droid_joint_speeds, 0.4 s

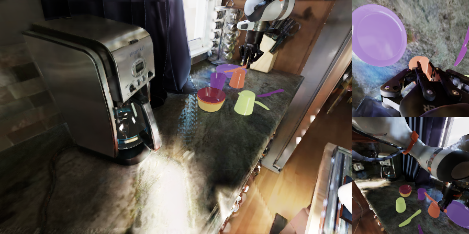R joints -27 24 -7 -99 4 124 -108, 559 -355 103, 1 0 -100, -96 30 -1, 21. Camera 258 541 428, 52 -60 -61, -75 -67 1

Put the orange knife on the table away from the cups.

[0.07, -0.34, 0.11, -0.39, -0.06, 0.06, -0.17, 1.00]
